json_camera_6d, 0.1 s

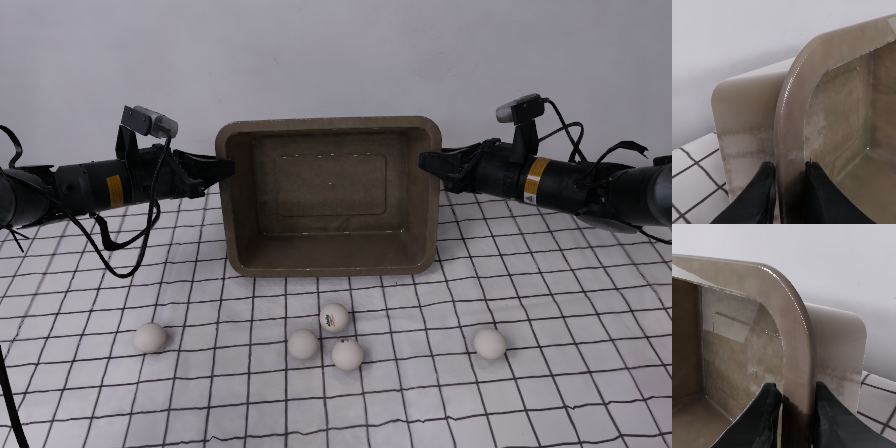R 132 -89 612, -74 -26 62, 68 -33 66, 12. L -156 -80 617, 77 -22 59, 63 33 -70, 12. Camera 551, -4 -69 -73
{"right": {"position": [0.132, -0.089, 0.612], "rotation": [-0.031, -0.909, -0.416, 0.676, -0.326, 0.661], "gripper": 0.012}, "left": {"position": [-0.156, -0.080, 0.617], "rotation": [0.036, -0.918, -0.394, 0.634, 0.326, -0.701], "gripper": 0.012}}

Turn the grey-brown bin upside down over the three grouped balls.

{"right": {"position": [0.127, -0.053, 0.576], "rotation": [-0.258, -0.804, -0.536, 0.607, -0.567, 0.557], "gripper": 0.009}, "left": {"position": [-0.157, -0.046, 0.583], "rotation": [0.254, -0.818, -0.517, 0.576, 0.557, -0.598], "gripper": 0.008}}
